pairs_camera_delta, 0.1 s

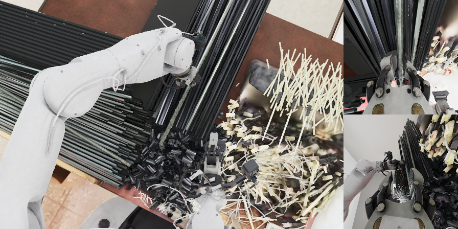R 124 68 979, 13 -89 44, 23 46 86, 44. L 60 -106 1110, 25 24 94, 87 36 -33, 12. Camera 1216, 0 -24 -97

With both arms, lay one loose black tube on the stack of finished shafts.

R: position x=-4 y=+8 z=+0 rotation rx=+0.0 ry=+0.3 rz=+1.5 grip=+1 | L: position x=+4 y=-5 z=+4 rotation rx=-0.8 ry=+0.3 rz=-0.7 grip=-12
